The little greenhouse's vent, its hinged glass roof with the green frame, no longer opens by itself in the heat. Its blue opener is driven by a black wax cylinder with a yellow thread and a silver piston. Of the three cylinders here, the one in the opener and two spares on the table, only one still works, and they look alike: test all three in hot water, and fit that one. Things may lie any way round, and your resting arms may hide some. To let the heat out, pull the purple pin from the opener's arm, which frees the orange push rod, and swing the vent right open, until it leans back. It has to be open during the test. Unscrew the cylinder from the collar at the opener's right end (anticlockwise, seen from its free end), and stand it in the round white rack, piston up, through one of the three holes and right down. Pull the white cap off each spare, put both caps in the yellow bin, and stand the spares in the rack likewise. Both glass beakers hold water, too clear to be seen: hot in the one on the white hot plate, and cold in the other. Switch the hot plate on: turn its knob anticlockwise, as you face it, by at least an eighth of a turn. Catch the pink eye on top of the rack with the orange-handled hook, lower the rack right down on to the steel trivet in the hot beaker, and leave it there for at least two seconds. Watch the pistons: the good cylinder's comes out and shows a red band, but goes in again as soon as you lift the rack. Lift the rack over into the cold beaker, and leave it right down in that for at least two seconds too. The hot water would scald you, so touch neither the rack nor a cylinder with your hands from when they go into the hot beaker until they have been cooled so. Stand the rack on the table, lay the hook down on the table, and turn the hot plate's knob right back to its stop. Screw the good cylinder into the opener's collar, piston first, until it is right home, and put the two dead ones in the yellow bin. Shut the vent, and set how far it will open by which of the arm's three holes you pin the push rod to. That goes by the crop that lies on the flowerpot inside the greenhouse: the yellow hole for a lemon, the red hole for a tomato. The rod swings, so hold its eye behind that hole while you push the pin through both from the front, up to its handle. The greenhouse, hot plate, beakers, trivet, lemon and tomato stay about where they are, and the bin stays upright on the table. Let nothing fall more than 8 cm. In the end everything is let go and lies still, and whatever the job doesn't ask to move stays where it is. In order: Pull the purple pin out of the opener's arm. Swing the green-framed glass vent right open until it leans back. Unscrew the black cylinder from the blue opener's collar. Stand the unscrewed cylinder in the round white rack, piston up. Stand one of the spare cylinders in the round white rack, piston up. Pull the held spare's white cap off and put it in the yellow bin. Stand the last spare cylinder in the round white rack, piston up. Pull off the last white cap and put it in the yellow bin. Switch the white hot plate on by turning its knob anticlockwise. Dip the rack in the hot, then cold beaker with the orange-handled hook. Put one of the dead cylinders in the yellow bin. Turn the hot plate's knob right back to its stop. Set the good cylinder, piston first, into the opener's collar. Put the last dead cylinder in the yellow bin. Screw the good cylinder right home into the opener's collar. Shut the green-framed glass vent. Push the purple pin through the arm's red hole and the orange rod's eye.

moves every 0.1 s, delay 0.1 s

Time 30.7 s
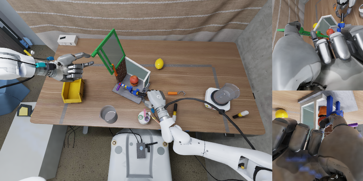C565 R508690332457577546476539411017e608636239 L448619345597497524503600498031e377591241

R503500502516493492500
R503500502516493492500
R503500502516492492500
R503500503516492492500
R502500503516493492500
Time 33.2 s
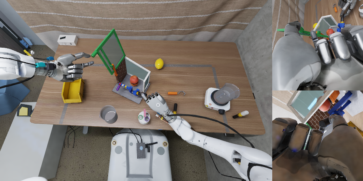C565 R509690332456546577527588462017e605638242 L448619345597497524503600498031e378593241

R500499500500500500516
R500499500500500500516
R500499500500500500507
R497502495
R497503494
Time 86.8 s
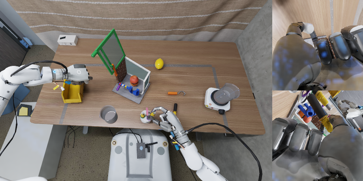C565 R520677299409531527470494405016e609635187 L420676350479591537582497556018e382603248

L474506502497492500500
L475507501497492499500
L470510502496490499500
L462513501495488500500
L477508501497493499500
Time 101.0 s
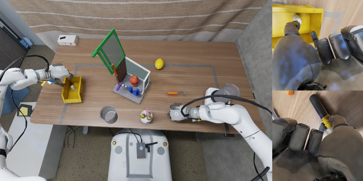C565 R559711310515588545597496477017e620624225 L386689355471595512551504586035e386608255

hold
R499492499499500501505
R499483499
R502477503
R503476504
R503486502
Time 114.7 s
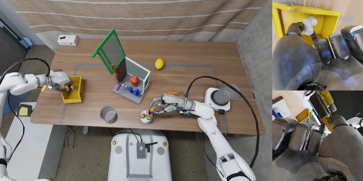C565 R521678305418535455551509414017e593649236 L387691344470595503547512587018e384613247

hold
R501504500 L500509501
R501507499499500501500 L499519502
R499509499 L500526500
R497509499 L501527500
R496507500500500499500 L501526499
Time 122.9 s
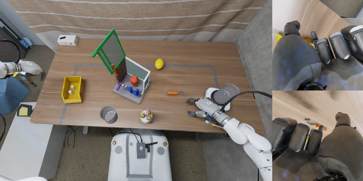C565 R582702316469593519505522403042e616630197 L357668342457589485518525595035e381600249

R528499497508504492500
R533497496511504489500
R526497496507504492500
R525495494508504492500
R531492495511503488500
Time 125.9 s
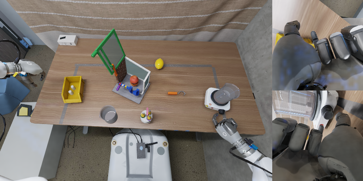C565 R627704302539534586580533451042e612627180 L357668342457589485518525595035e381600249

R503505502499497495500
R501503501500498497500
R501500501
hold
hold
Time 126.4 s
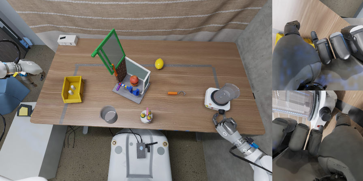C565 R629705303538533587583529453042e614626184 L357668342457589485518525595035e381600249

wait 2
R501500507
R502500512
R502499511
R502500509
R502501508e505497509
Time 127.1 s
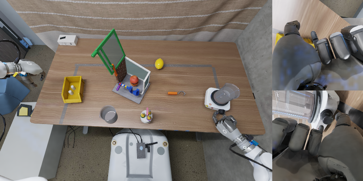C565 R629705306538532587583529453042e614627186 L357668342457589485518525595035e381600249

R501500509e506496510
R501501508
R501501505
R501500503500501501476
R500500501499501501476
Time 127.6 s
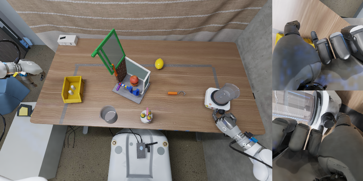C565 R630705309537532587583529453036e616626190 L357668342457589485518525595035e381600249

R500500500500500500493
R500500500500500500495
R501500500500500500495
R501499500500500500495
R501499500500501500505
R500500500499501499500
hold
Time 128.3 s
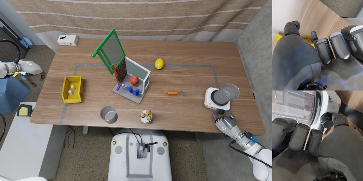C565 R629705310538533587583529453029e616626190 L357668342457589485518525595035e381600249

R501499500499500498500
Re506491503
R501500500498500498500e507489503
R500500500497500496500
R500500500497500495500
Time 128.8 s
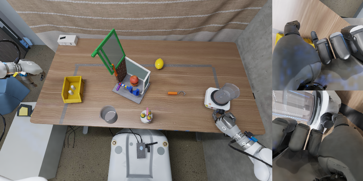C565 R629705310538534586584526452029e618623190 L357668342457589485518525595035e381600249

R500500500497500494500
R500500500496501494500
R500499500495501493500
R500499500494500493500
R500500500494500493500
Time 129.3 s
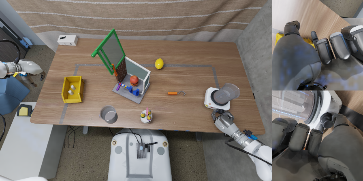C565 R629705310542535584586514451029e621617189 L357668342457589485518525595035e381600249

R500500500495500492500
R500500500495501492500
R500500500495501493500
R500500500495500493500
R500500500494500492500
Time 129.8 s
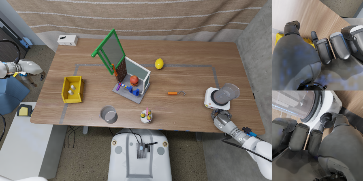C565 R629705310547537580587498450029e624609191 L357668342457589485518525595035e381600249

R500500501494500492500
R500499501495499492500
R500499501495500492500
R499500501495501492500e501496500
R498500501495501492500e500499499
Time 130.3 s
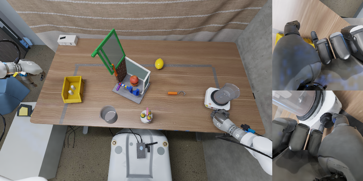C565 R629705310551538577586482452029e626603193 L357668342457589485518525595035e381600249

R498499501496502493500
R498499501496502493500
R499500501495501492500
R499500501495501492500
R499500501496501492500e501502505
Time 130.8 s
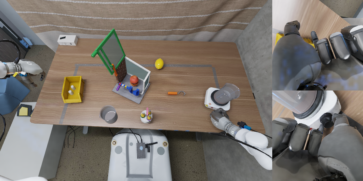C565 R629705310558538572581467452029e626602194 L357668342457589485518525595035e381600249

R499500501496501492500e500504505
R498499502495502492500
R498500501495501492500
R499500501495500492500e501504511
R499500501496500492500e500507509
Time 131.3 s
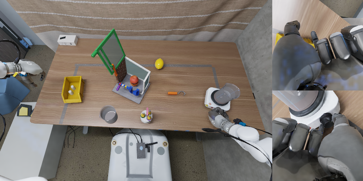C565 R629705310564536568575453454029e627602199 L357668342457589485518525595035e381600249

R498500502496501493500
R498500502496501494500
R498500502497500494500
R499500501498499495500e498511502
R499500501499499497500e497515497
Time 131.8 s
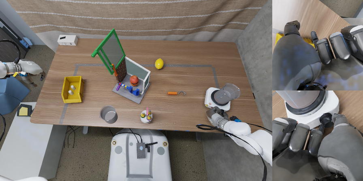C565 R629706310569534564569442456028e627603204 L357668342457589485518525595035e381600249

R498500502499500499500
R498500501
R498500501500500498500e498509499
R498500501499500497500e497512498
R498500501
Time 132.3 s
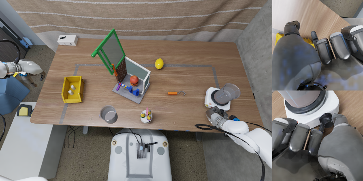C565 R629705310570533563567439458028e626607203 L357668342457589485518525595035e381600249

R498500501
hold
hold
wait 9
R499500501501499500520
R499500501501499500520
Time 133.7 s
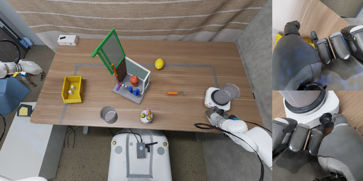C565 R629705310570533563567439458030e626609203 L357668342457589485518525595035e381600249

R498500501501499500510
R500500500500500500500
R500500500
hold
hold
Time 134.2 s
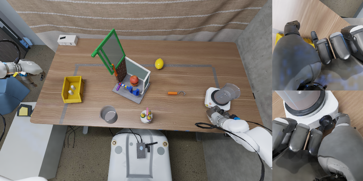C565 R630705310571533562567439457042e626610202 L357668342457589485518525595035e381600249

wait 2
R496500493
R494501486
R493502480
R493503478
R491498485500502504491
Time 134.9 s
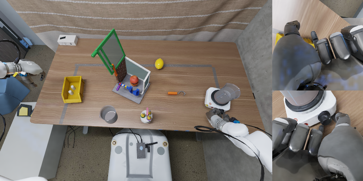C565 R628704306571532563566439457042e625610199 L357668342457589485518525595035e381600249

R489492492500505508491
R486483500500509512500
R484477505500512514500
R486471513502513514500
R488470517502513513500
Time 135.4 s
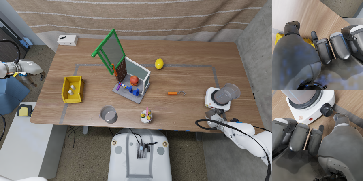C565 R621699303572547552570451448036e624613195 L357668342457589485518525595035e381600249

R489471519502513513500
R490472521502514513500
R490474523501515512500
R489476524501515512500
R487478525501514512500e505493525
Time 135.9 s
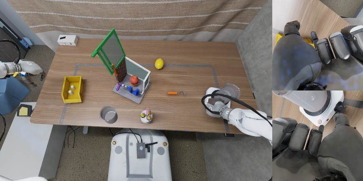C565 R614687310569564534564468430036e622620203 L357668342457589485518525595035e381600249

R486480526501514512500e507488524
R486484525500515511500
R483486524499515511500
R479488525499514511500
R477489527500514512500
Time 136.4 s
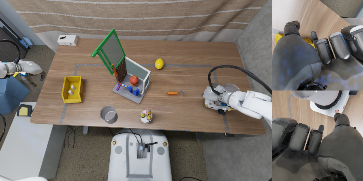C565 R605678323559579516548481415036e623618215 L357668342457589485518525595035e381600249

R473492526500514512500
R472494525500514512500
R479497516500508508500
R478499515500507508500
R472500518500510511500
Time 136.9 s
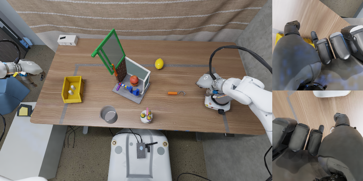C565 R595675334546589504531488406036e621621226 L357668342457589485518525595035e381600249

R475501515500508509500
R474503514500507510500
R470505516500509512500e490512511
R474505512500507510500e493508509
R473508510500507510500
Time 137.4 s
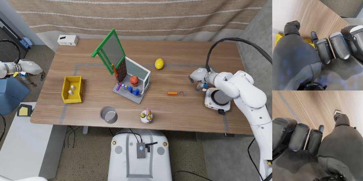C565 R583676342530595498517493402036e616628232 L357668342457589485518525595035e381600249

R468512511501509512500
R472511507501507510500
R473516504500505511500
R472522504501507514500e488517493
R477523500500506511500
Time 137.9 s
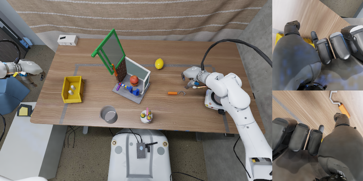C565 R571680347511599498504497400036e610636233 L357668342457589485518525595035e381600249

R483527495500504509500
R486527495501503510500
R489529492500504509500
R492523493500503507500
R494515495500502505500
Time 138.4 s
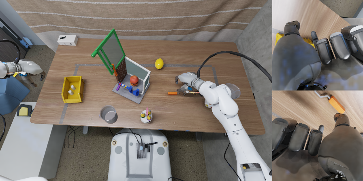C565 R563692347494600500497500400036e606642227 L357668342457589485518525595035e381600249

R497512496500501504500
R497511496500500503500
R498512495500500503500
R497510496
R498510496500501503500
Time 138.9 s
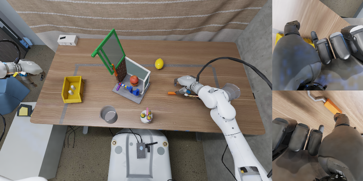C565 R562697345489599501495500400036e605644224 L357668342457589485518525595036e381600249

R498509496
R498510495500500502500
R498507497
R498504497
R498501498
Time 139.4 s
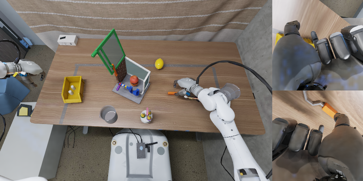C565 R562701345486599502494501400036e604645223 L357668342457589485518525595036e381600249

R498501498
R497500499
R497500499
R498500499
hold
hold
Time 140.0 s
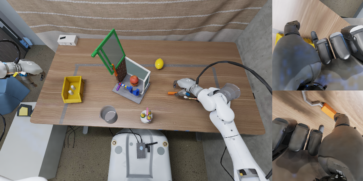C565 R562701344486599501494501400036e604645223 L357668342457589485518525595036e381600249

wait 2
R499510501500501501500
R498519501499502502500
R497527500498502501500
R497525502499502501500
R497515501
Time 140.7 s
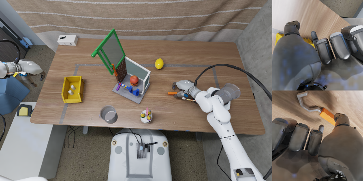C565 R561708345484599501492500400036e602646223 L357668342457589485518525595036e381600249

R499506500499501500473
R500501501500500500473
R500500501500500500494
hold
hold
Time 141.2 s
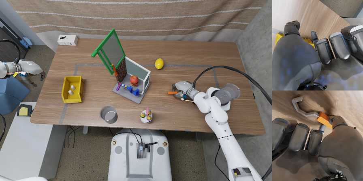C565 R561711345484599501491500400013e601647223 L357668342457589485518525595036e381600249

hold
R500491500
R500483500
R501476501
R503477501
R503486500
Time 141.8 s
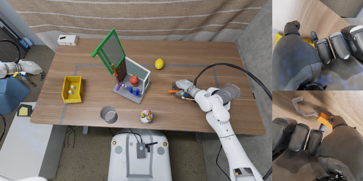C565 R560704345484599501491499400013e602647223 L357668342457589485518525595036e381600249

R502495500
R502500499
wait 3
R497496496499500504500
R492492492497499509500
R485490486497499513500
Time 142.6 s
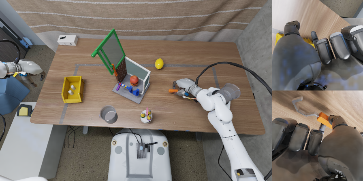C565 R559701344479598499492498400013e602646222 L357668342457589485518525595036e381600249

R480490482496499516500
R476493477496498517500
R476494477497498516500
R484498483498499510500
R483497483499499510500
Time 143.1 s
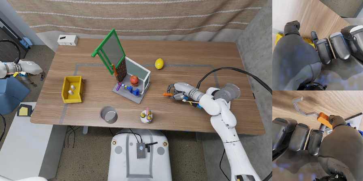C565 R548696334454589493496490401013e601648217 L357668342457589485518525595036e381600249

R476493479499499514500
R480496481499499512500
R481495481499499512500
R478490479499498514500
R482493481499499511500
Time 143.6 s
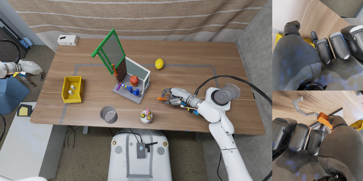C565 R538692325436577490502489401013e598650210 L357668342457589485518525595036e381600249

R483491481500499512500
R479483478500498517500
R480481476500498519500
R484481477500499518500
R489478480500499518500e495501488
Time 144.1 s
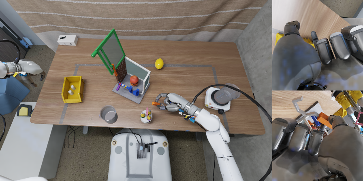C565 R527683315418556488508490401013e594652203 L357668342457589485518525595036e381600249

R492476482500499518500e496501491
R496477485500499518500
R498477486500499518500
R501478490501500518500
R503478491501501518500
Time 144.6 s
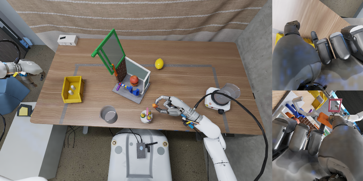C565 R525669307404526487512495401013e590653199 L357668342457589485518525595036e381600249

R504481493500501518500
R504482494500501518500
R499485494499502518500
R494486494499503518500
R491493494499502513500
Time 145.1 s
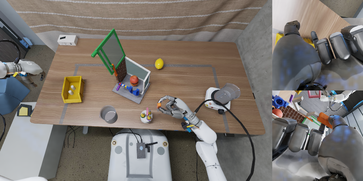C565 R527658304401494490510500400013e584656198 L357668342457589485518525595036e381600249

R490499496499501508500
R492498497499501506500
R492497497499501505500
R494498498499501504500
R496499499
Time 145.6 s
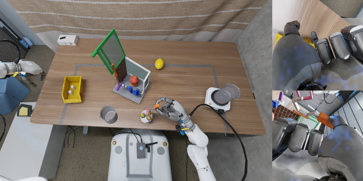C565 R524656302402481492508499400013e578657196 L357668342457589485518525595036e381600249

hold
hold
hold
R492499500500501499500
R486498500499501498500
R484496499
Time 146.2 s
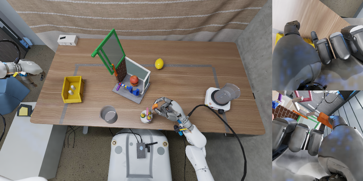C565 R521656302402481494507499400013e577657195 L357668342457589485518525595036e381600249

R485495500500500498500
R487494500
R490492499
R491492499
R493491499
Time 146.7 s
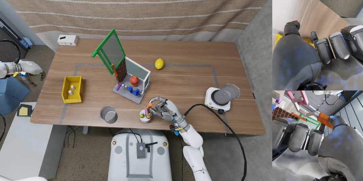C565 R515654302401484494506498400013e575657193 L357668342457589485518525595036e381600249

R497490499
R499490500
R500485500
R501481500
R501480499
